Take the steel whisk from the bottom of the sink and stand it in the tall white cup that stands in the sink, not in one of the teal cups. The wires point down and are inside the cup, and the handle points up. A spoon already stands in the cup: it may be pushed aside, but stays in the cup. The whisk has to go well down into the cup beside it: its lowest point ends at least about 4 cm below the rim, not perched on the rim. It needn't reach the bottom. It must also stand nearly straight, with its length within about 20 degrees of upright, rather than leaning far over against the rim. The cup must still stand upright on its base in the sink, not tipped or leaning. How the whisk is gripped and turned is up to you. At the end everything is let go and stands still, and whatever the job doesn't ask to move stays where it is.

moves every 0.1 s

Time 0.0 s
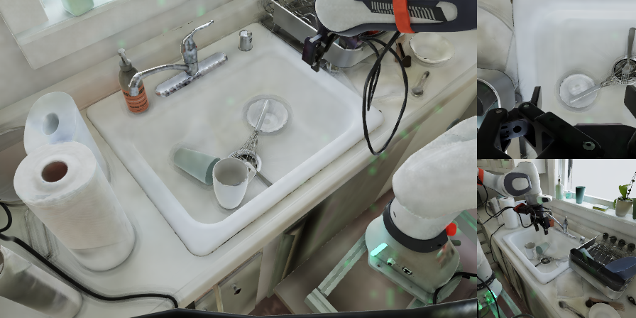C555 R552649422511599513425517436088e612559317

R493508508499503500500
R486517517498507501500
R479525526498510501500
R474530532497513501500
R471532536496514501500
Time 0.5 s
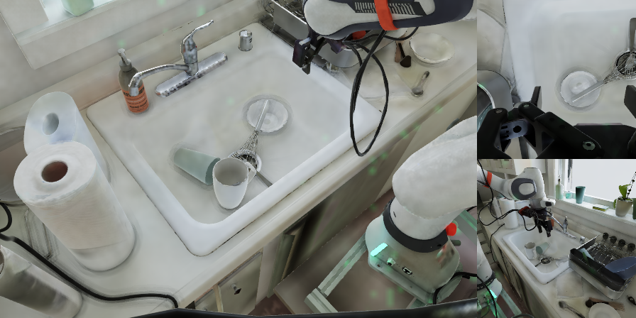C555 R547656427511599511420516442088e607556325

R477523530496511501500
R477523530496512501493
R476524531496513502493
R474527533497515502494
R479521527497512502500
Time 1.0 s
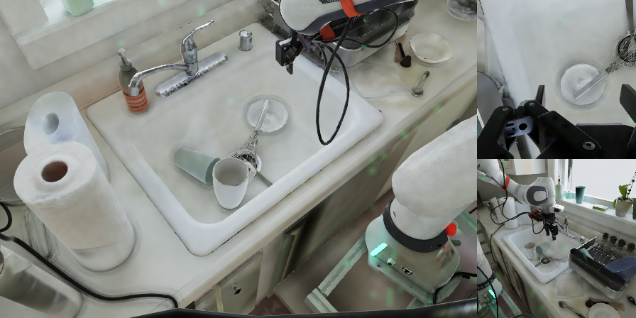C555 R540665436511599505413512453081e595553341

R478524527497513502500
R476526529497514502500
R474530531497516502500
R479523525497513502500
R478527526496514502493
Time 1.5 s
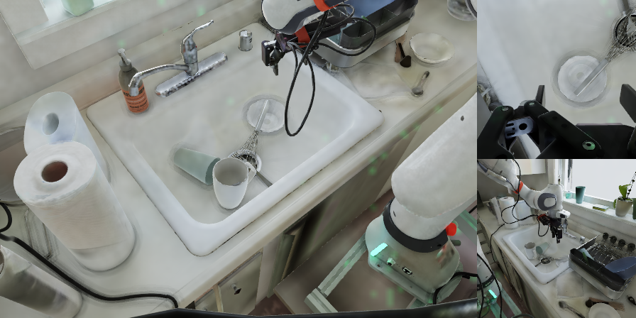C555 R533675443510599499406510466081e586555355

R477529527496516503493
R476531528496517503494
R475536528496519503500
R475539528495521503500
R478535525495519502500
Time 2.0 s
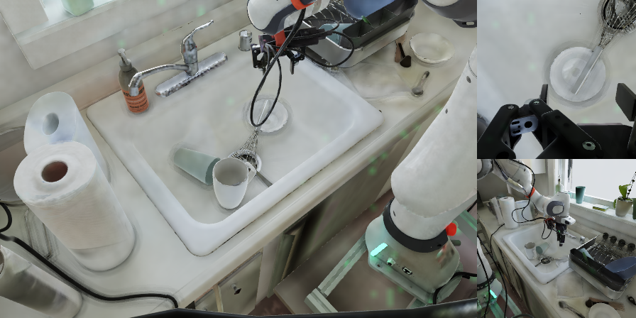C555 R527687450507599492401506486074e578559369

R478536524495520503493
R478538523495522503494
R483530519496518503495
R485530516496518503500
R487527513496518503500
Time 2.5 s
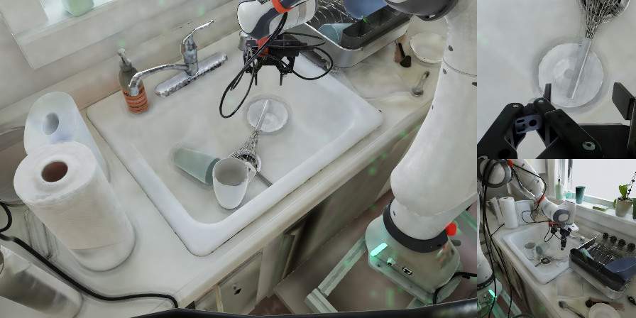C555 R521700455503599485400504507068e571566380

R488525511497517502500
R491518510498513502500
R492516508498512502493
R493513507498512502493
R495512506498511502494
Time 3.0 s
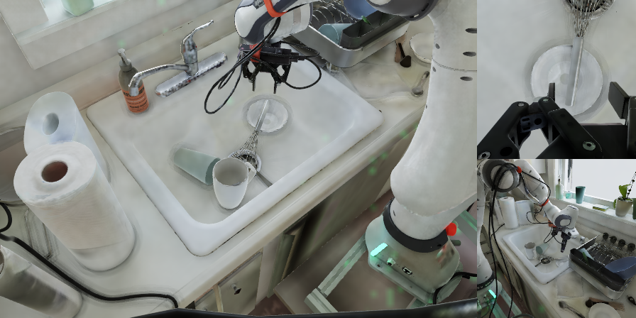C555 R519707456499598482402503522060e568570386

R495511506498510502500
R496509506499509502500
R496509506499508502500
R496509505499508502500
R496509504498508502500
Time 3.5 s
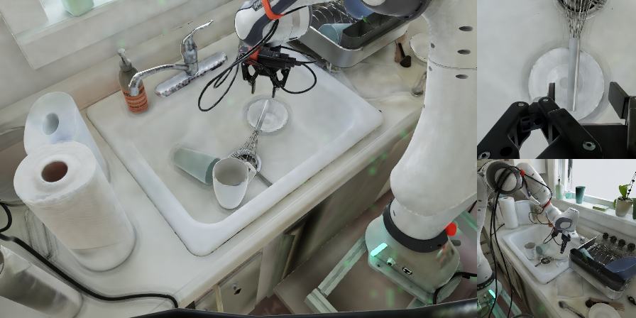C555 R518711456497598480404503529061e567572388

R497506505499507502500
R497503505499505501500
R497501505500504501500
R497500505500503501500
R497500505500503501500
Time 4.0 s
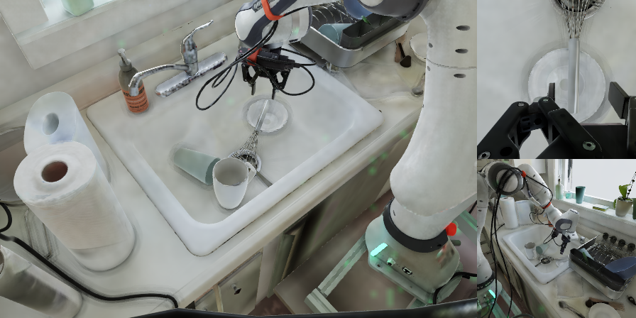C555 R518712456496598480405503532061e567573389

R497500505500503501500
R497500504
R498500503
hold
hold
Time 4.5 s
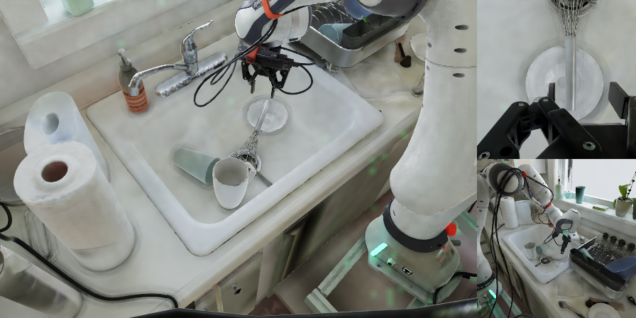C555 R518712457495598480406502534061e567573389

hold
hold
hold
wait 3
R501514495
R500529491
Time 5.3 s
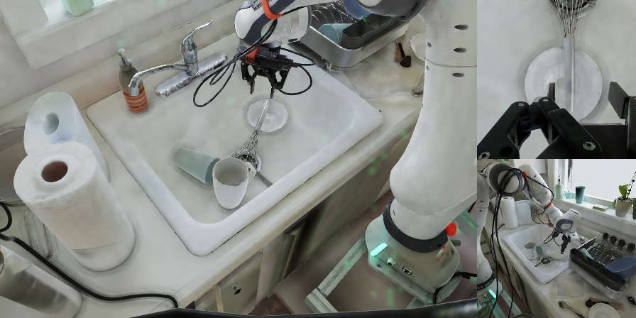C555 R517713457495598480406502535061e566574390

R500531490
R501539487
R501539488
R501537488
R501532489
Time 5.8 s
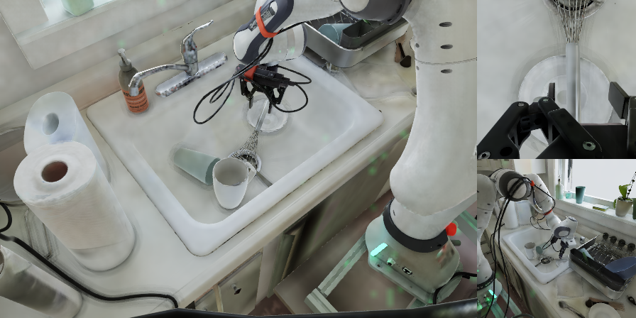C555 R516727453495598479406502535061e563579394

R501526491
R502520493
R502516494
R501512495
R501510495
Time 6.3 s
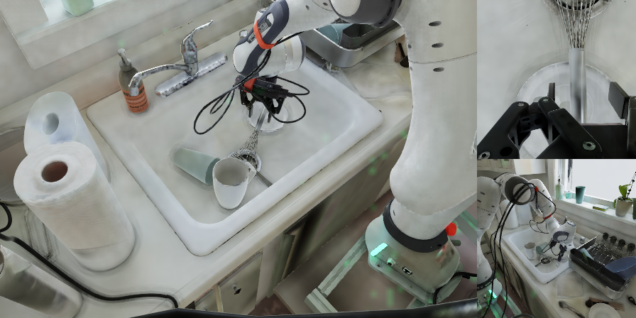C555 R516734452495598479407502536061e561583397

R501507496
R501508496
R501508496
R501509496
R501507497
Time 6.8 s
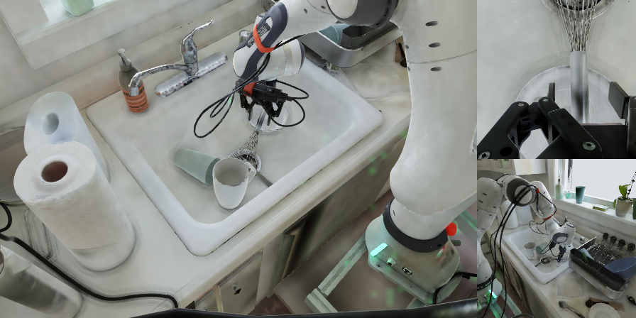C555 R516737451495598479407502536061e561585398

R501505497
R501502498
hold
hold
hold
hold
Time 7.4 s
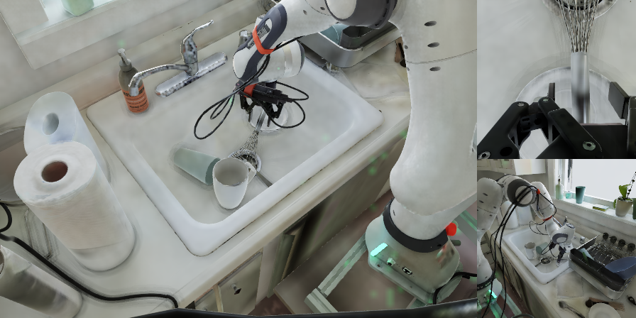C555 R516738451494598479407502535061e560585398

hold
R501500498500498500460
R502500498500499500460
R502500499500499500460
R503500499500500500460
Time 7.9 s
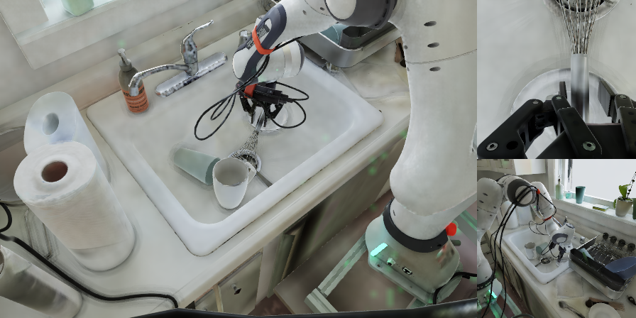C555 R516738450494598479406502534035e560585398

R502500500500500500461
R502500500500500500471
R501499500500500500480
R501499500500500500481
R501499500500500500481
R501499500500500500481
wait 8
R499487499506500498490
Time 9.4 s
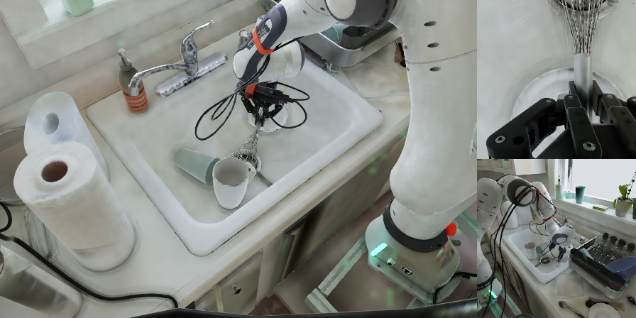C555 R516738451494598480406501534019e560584397

R499475498511500496490
R497458497517500492490
R496445496521501490490
R494431494522502489490
R494423493522502490490
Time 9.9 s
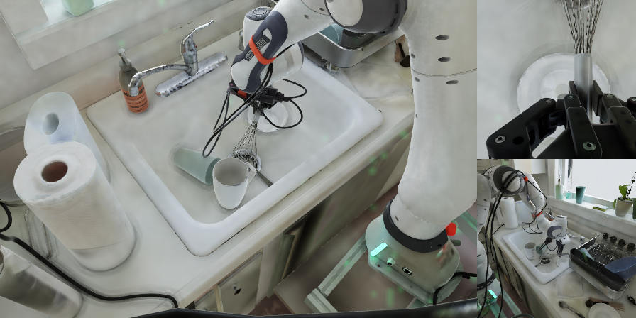C555 R515723452504600502406503533019e558575384

R496419493521502491490
R498418493520503492490
R500419492518503492490
R501420491517503492490
R501419490516503492490
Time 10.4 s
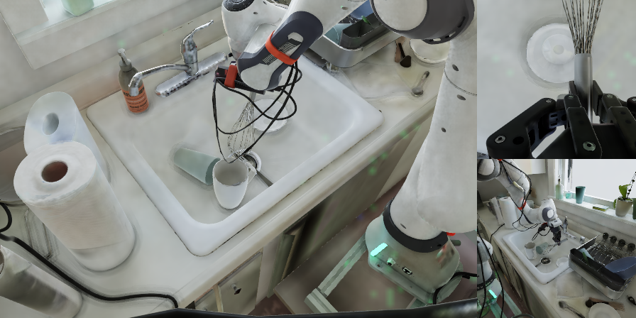C555 R512695450514596526406504535019e567561366

R501419489517503493490
R500419487518503493490
R499419486518503493490
R497420480520503493490
R494421476521503493490
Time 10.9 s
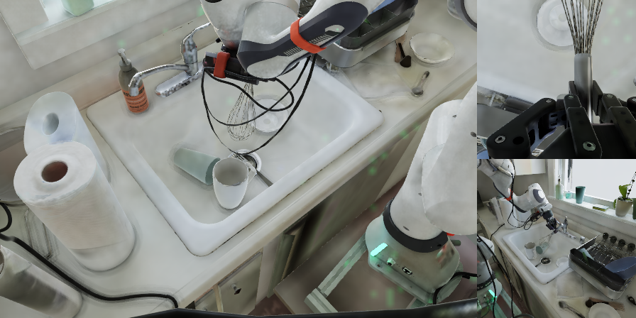C555 R510668443522587543407505537019e582555356

R491427468523503492490
R489433462525503492490
R489448461524503493490
R488462462523503494490
R489472464521503495490
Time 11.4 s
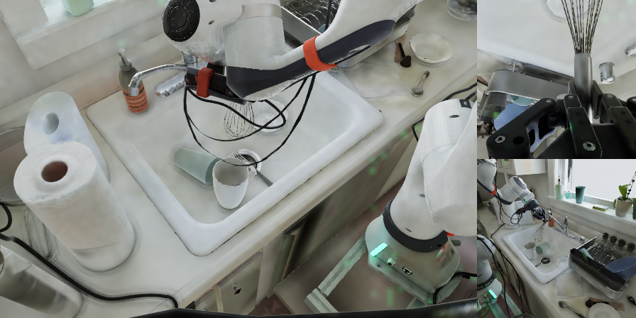C555 R506650425531573561408506539019e589553349

R492480480516502496490
R490486480516502497490
R488490479516502497490
R485493471518502496490
R485494479515501497490
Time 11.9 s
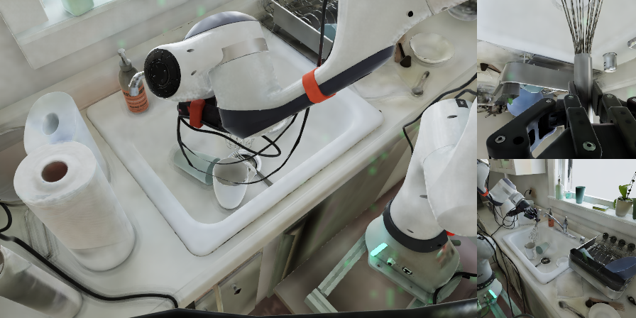C555 R504649412535563570409505541019e586554346

R482498477515501497490
R481500477516501498490
R479501473517501497490
R479498480515501498490
R477499482514501499490
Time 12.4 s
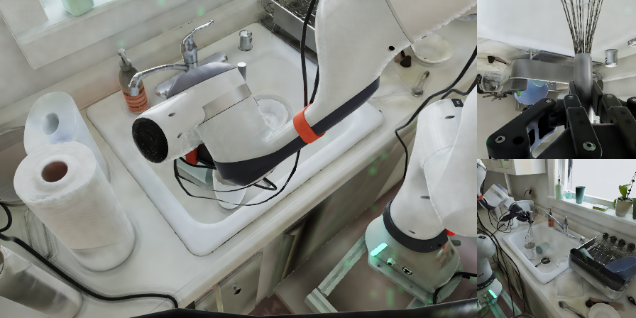C555 R503653400538552576409505542019e578555344

R477498486513501499490
R478498488512501499490
R478497489511501500490
R479496492510501500490
R480495494509500500490
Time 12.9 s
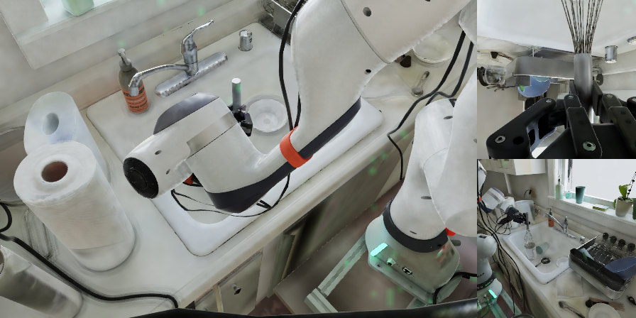C555 R501656394540546580410504543019e571556343

R481494495509500501490
R482494496509500501490
R482494496509500501490
R481494496509500501490
R481494496508500501490
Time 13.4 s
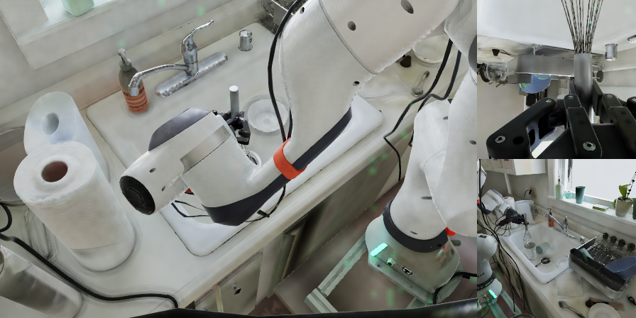C555 R500658391541542581410504543019e567558343

R482493498508500501490
R483492500507500502490
R483491502506500502490
R484490502506500502490
R484490503506500502490
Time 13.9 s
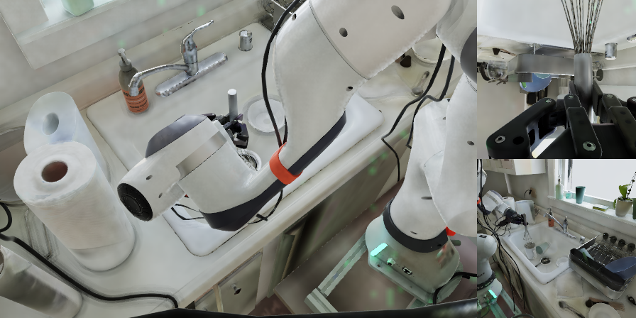C555 R499658390541541582410503543019e565558342

R485490503506500502490
R486493502505500501490
R490496501503500501490
R495499501
hold
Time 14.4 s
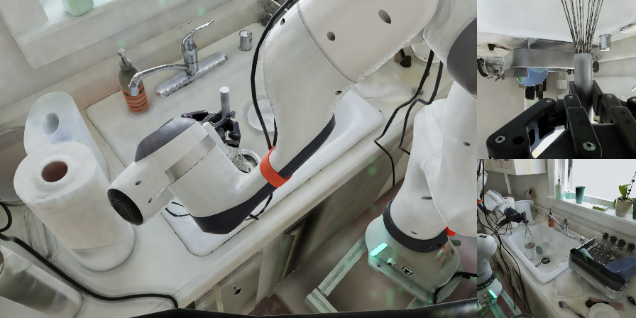C555 R495656390540537584410500543019e562559342

hold
R502499501
R502499501
R502499501
R502499501
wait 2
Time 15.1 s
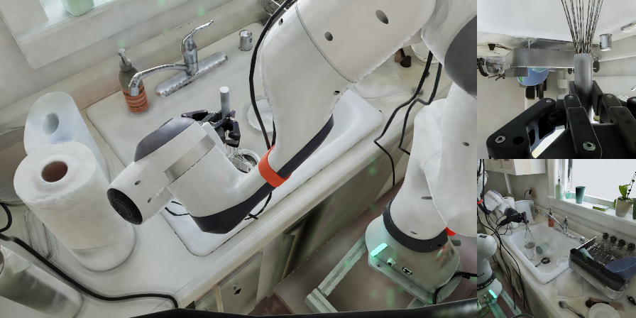C555 R495656390540537584410500544019e562560342

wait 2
R502503500
R503507500
R503512500
R504514500
R503517500
R502520500
R501522500
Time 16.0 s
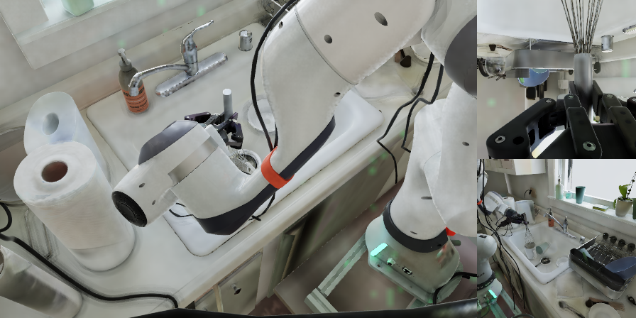C555 R496658390541537584410500544019e562560342

R500521500
R499521500
R498521500
R498522501
R498523501
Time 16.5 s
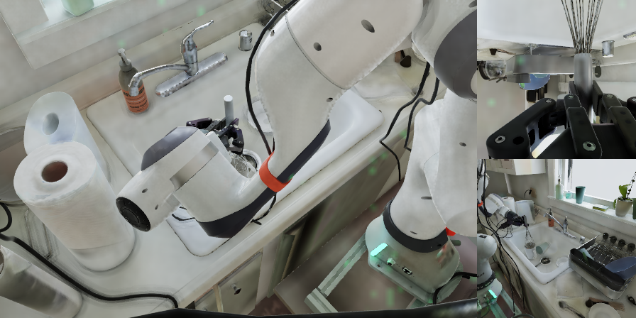C555 R497663390541537584410500544019e560561342

R498523501
R498523501
R498520501
R498520501
R498521501
